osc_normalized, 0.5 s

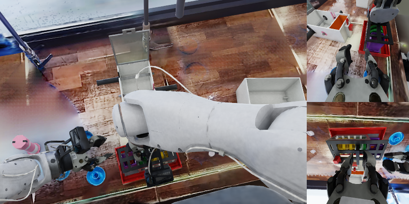R 356 25 118, -11 -1 -99, -6 100 -1, 27. L 398 141 82, 21 -90 -38, -97 -22 0, 37. Camera 188 38 898, 37 -8 -92, -21 -98 0

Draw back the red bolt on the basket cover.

[0.051, -0.063, 0.226, 0.000, 0.000, 0.000, 0.53, 0.007, -0.003, -0.003, 0.008, -0.004, -0.001, 0.38]
